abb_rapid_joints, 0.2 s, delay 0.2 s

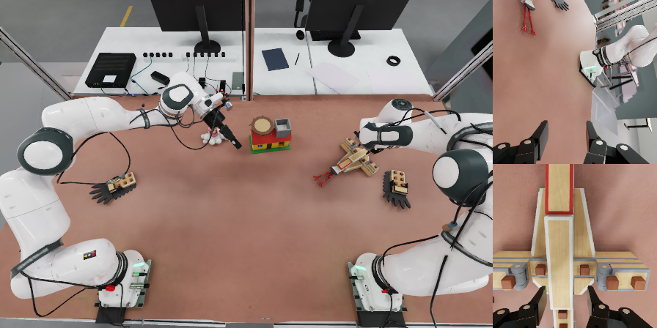R joints 5 20 -10 -126 -3 149 -124, 566 -596 90, 3 -10 -99, 86 52 -2, 51. L joints 19 51 -64 -92 -18 110 31, 452 45 302, -60 -66 -46, -52 -11 85, 46. Camera 1 -1 1046, 44 1 -90, 1 -100 -1
T_ROB_R: MoveAbsJ [4.7,19.7,-10.3,-126.3,-3.1,149.1,-123.6], vmax, fine, tool0;
T_ROB_R: g_MoveTo 50.7;
T_ROB_L: MoveAbsJ [19.3,51.1,-64.0,-91.9,-18.0,109.9,30.9], vmax, fine, tool0;
T_ROB_L: g_MoveTo 46.4;

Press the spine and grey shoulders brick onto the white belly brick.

T_ROB_R: MoveAbsJ [19.6,10.8,-17.7,-139.8,-23.7,156.2,-97.9], vmax, fine, tool0;
T_ROB_R: g_MoveTo 51.2;
T_ROB_L: g_MoveTo 46.9;
